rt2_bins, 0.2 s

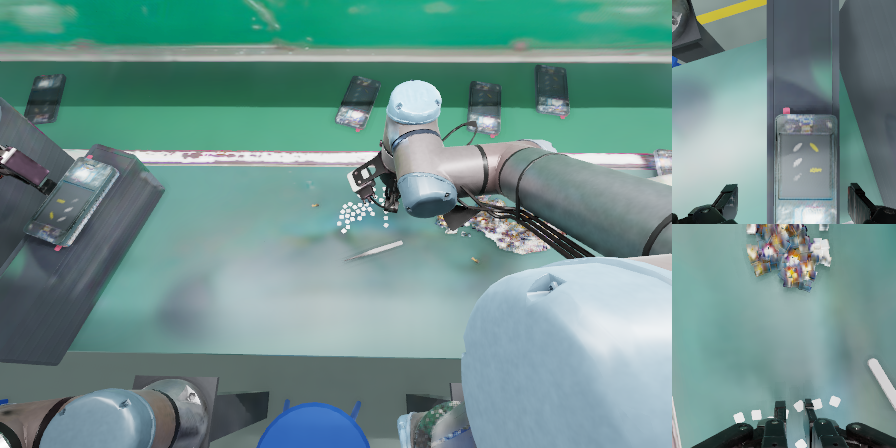R 451 -119 41, 0 0 -100, -98 17 0, 16. L 359 495 263, 0 0 -100, 31 95 0, 88. Camera 71 -16 754, 41 2 -91, 2 -100 -1

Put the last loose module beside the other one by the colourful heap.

0 130 170 124 128 128 148 207 128 128 128 128 128 128 0
